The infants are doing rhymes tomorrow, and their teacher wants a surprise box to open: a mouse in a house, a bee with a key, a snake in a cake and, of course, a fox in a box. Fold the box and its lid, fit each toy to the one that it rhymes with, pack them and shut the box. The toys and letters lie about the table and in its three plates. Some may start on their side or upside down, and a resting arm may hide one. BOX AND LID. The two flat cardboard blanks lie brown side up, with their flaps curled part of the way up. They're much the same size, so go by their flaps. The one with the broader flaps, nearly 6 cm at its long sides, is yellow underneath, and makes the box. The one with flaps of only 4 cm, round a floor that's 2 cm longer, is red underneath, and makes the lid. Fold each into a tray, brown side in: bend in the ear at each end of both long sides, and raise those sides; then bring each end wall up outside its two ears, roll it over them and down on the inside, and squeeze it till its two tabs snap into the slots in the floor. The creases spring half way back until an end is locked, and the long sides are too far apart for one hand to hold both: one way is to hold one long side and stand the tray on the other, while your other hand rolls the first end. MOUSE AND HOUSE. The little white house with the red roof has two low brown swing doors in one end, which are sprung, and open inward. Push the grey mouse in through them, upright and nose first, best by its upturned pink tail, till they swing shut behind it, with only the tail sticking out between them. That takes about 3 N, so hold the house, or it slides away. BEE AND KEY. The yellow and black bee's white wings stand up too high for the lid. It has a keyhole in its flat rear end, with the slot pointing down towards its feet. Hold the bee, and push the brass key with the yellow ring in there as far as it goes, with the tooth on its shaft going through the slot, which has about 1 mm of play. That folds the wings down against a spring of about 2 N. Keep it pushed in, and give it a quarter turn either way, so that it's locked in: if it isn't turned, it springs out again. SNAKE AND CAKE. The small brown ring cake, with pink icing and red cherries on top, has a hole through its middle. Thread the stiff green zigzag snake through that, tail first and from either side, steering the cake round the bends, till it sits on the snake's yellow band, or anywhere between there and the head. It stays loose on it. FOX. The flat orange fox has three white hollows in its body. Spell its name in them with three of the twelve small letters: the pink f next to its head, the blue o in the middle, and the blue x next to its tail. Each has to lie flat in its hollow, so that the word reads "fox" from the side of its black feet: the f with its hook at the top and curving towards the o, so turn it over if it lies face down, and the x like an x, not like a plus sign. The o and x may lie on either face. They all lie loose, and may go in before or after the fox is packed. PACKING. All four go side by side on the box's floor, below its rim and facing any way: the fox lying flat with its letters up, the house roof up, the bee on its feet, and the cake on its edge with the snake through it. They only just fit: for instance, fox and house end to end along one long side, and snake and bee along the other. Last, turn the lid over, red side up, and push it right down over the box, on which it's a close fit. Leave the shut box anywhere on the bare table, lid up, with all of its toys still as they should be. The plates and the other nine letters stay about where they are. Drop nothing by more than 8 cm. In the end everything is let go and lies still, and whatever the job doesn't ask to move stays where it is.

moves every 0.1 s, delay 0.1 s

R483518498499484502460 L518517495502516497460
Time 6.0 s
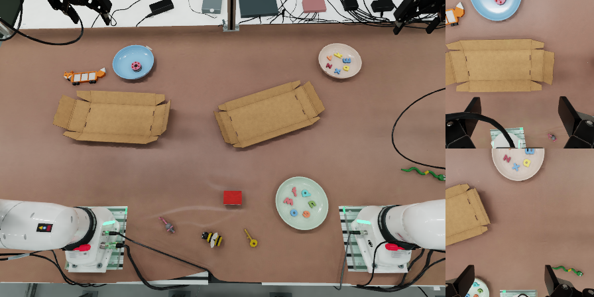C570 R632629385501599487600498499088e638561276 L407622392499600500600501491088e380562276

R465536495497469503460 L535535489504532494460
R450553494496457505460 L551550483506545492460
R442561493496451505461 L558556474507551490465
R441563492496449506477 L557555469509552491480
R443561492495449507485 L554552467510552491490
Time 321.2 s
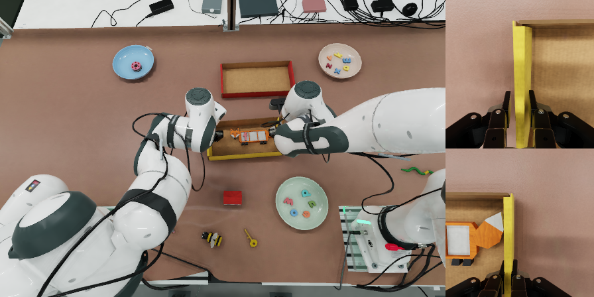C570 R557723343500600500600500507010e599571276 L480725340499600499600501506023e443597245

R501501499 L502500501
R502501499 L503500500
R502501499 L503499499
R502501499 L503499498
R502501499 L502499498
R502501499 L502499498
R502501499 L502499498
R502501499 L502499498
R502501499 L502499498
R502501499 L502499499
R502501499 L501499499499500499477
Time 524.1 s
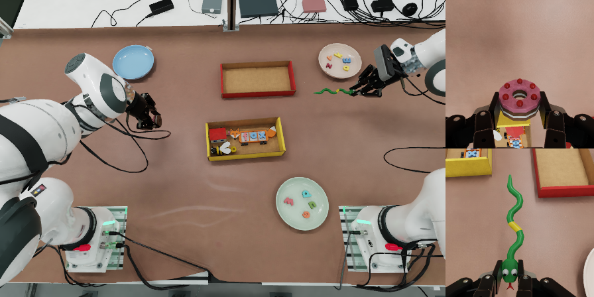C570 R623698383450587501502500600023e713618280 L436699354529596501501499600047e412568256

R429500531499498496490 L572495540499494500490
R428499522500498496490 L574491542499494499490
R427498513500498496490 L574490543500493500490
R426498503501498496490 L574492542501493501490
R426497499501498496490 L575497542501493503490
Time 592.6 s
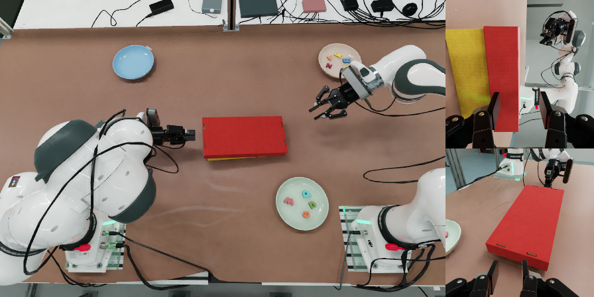C570 R581694356420548464459500591033e712630292 L468703341599514506514401501049e442599279

L460464492e480472501
L474472494
L487480496500497497500
L498489496500498497500
L501494495
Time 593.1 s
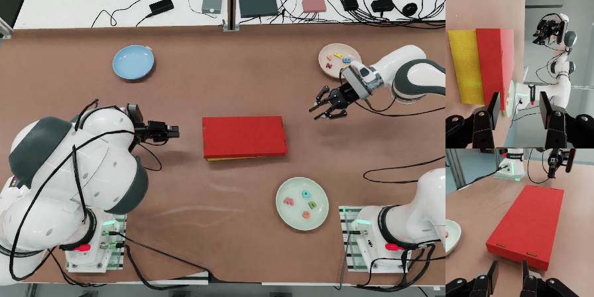C570 R581694356420548464459500591033e712630292 L456694340599514506514401501049e439594279

L501496496
L501496496
L501496497
L501497498
L500498499
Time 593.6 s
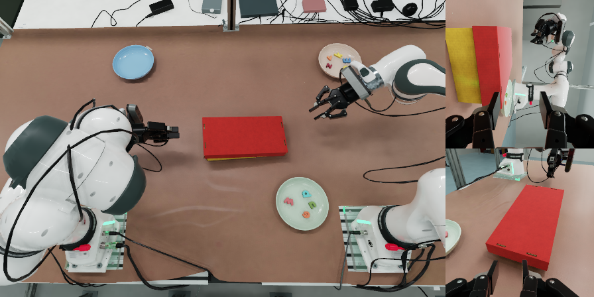C570 R581694356420548464459500591033e712630292 L456693339599513506513401501049e438593279

hold
L500502501
L500503502
L499503502
L500502502
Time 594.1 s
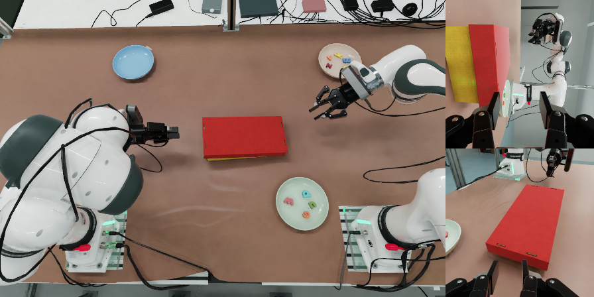C570 R581694356420549464459500591033e712630292 L456692339599512507512401501049e437592279

L500502502
hold
hold
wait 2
R493513495500505497466
R486525490501511495466
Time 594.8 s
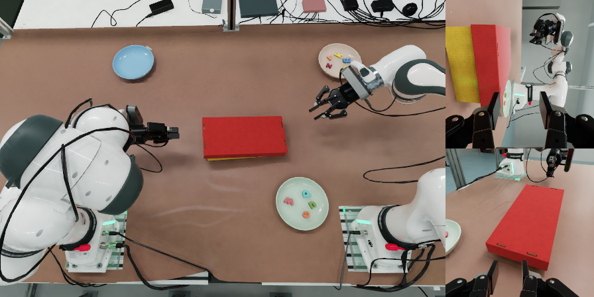C570 R581694356420549464459500591032e712630292 L456693339599513507513401501049e437592279

R482531487501514494469
R480537483501516493485
R482540482501517491500
R486539484501516490500
R485541485501515489500
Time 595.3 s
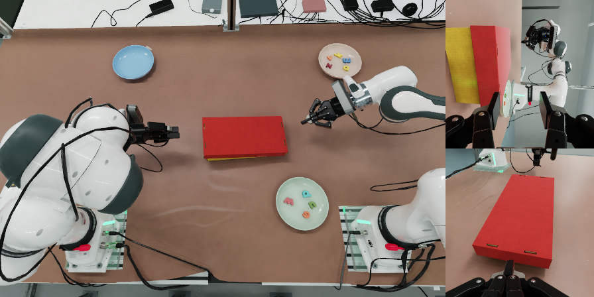C570 R573704351417552479475500597000e712630292 L456693339599513507512401501049e437592279

R485541488501513489500
R485539491501512489500
R490533495501509489500
R492527500501506491500
R495522503501503492500
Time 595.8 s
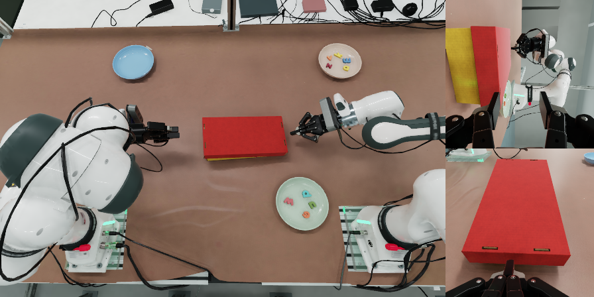C570 R565715345418556491490501600000e706623301 L456693339599513507512401501049e437592280

R496519506501502493500
R497517507501502494500
R500515510502502495500
R500513511502502495500
R501511512502502495500
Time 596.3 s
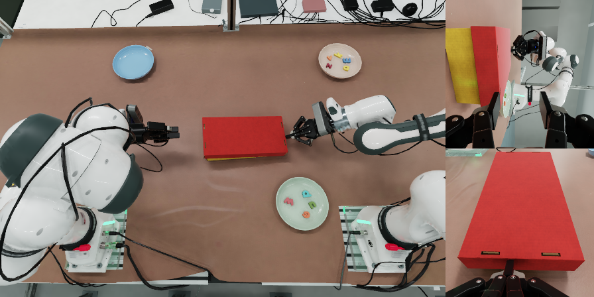C570 R561718343419558492491502600000e700620308 L456693339599513507512401501049e437592280

R500510512502502495500
R500509512502502495500
R500509511502502495500
R499509511502502495500
R500509511502501495500
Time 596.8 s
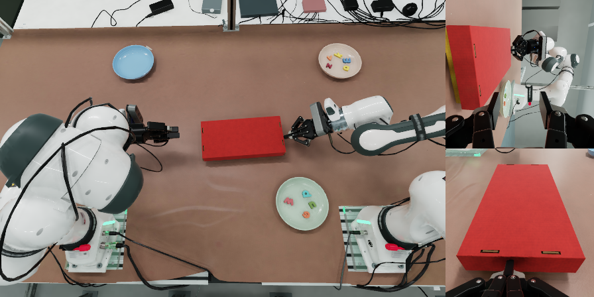C570 R559719343419558492491502600000e698620310 L456693339599513507512401501049e437592280

R501509510502501495500
R503509511502501495500
R504508511502502496500
R504508511501502496500
R504508511501502496500
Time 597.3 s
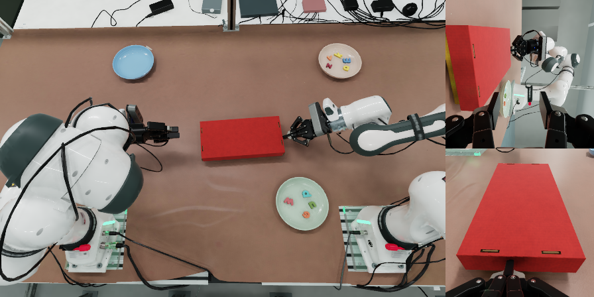C570 R558719343419559492491501600000e697619311 L456693339599513507512401501049e437592280

R504508510501501496500
R503506507501501496500
R503503504
R502501501
R502500499
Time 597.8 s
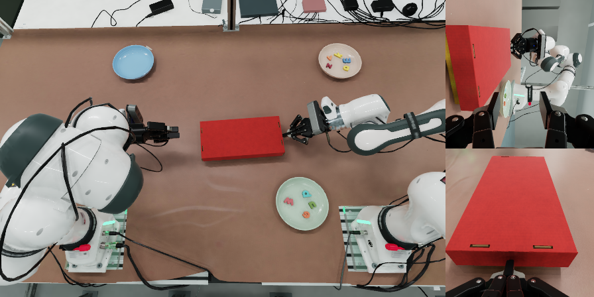C570 R559721346422562494492500600000e694617313 L456693339599513507512401501049e437592280

hold
R500499498
R499499498
R499499498
R499498498
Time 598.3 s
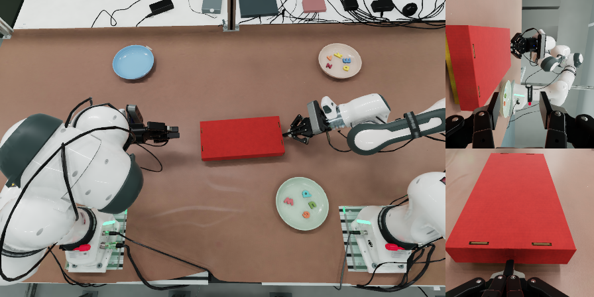C570 R560721346423563494493500600000e693615313 L456693339599513507512401501049e437592280

R499498498
R499498498
R499498498
R499498499
hold
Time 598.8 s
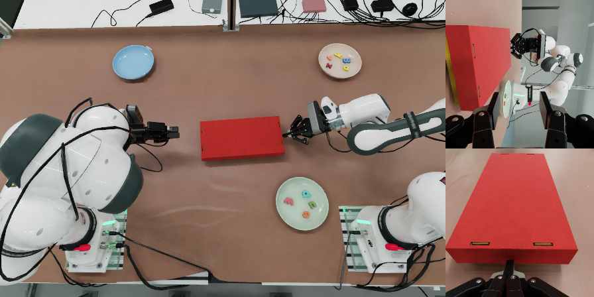C570 R559721346423563494493501600000e693615313 L456693339599513507512401501049e437592280

hold
hold
hold
R499498500
R498499500
R498499500
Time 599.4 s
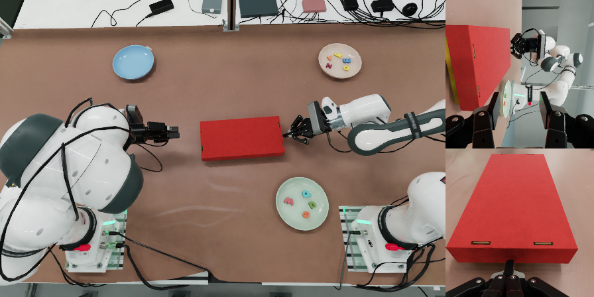C570 R560721346422563494493501600000e693616313 L456693339599512507512401501049e437592280

hold
hold
hold
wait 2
R506496502
R512492502
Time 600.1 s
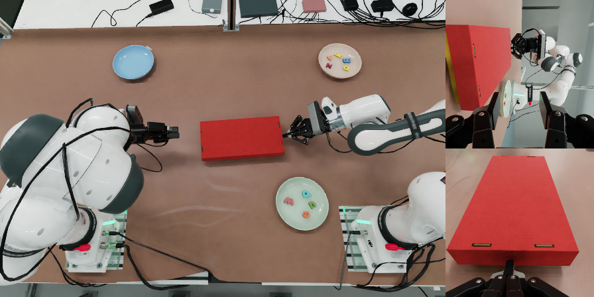C570 R559721345422562494493501600000e694617313 L456693339599513507513401501049e437592280

R512475501
R510460498
R494460494500499496500
R480468491500499491500
R477484488499499488500
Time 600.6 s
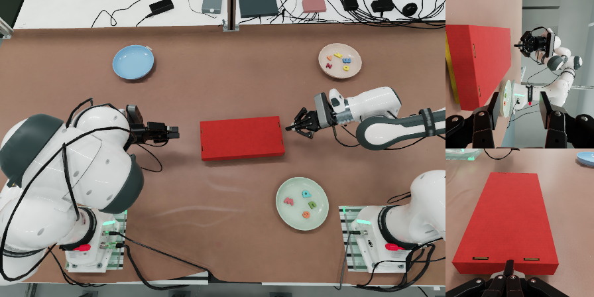C570 R559708348419559496494498600000e697613307 L456693339599513507513401501049e437592280

R469498489499499484500e437441524
R463505493500500482500
R458508497501500480500
R468507502502500483500
R467505507504501483500
